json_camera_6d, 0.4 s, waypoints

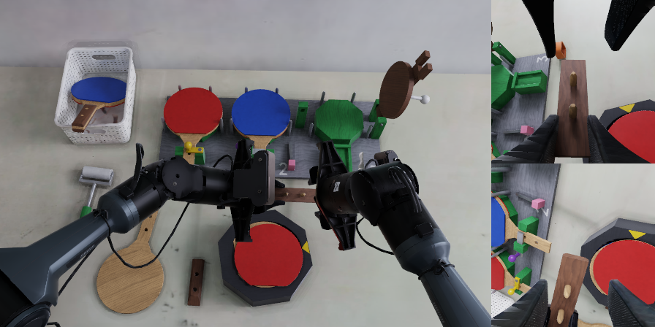R 122 55 788, -20 11 97, 19 98 -7, 45. L 51 52 818, 75 13 65, -2 98 -17, 23. Camera 946, 0 -46 -89
{"right": {"position": [0.122, 0.055, 0.788], "rotation": [0.961, -0.174, 0.217, 0.194, 0.978, -0.074], "gripper": 0.045}, "left": {"position": [0.051, 0.052, 0.818], "rotation": [0.666, -0.112, -0.737, -0.024, 0.985, -0.172], "gripper": 0.023}}

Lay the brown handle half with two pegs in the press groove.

{"right": {"position": [0.129, 0.071, 0.771], "rotation": [0.747, -0.634, 0.200, 0.627, 0.772, 0.105], "gripper": 0.046}, "left": {"position": [0.051, 0.052, 0.817], "rotation": [0.666, -0.112, -0.738, -0.024, 0.985, -0.171], "gripper": 0.000}}
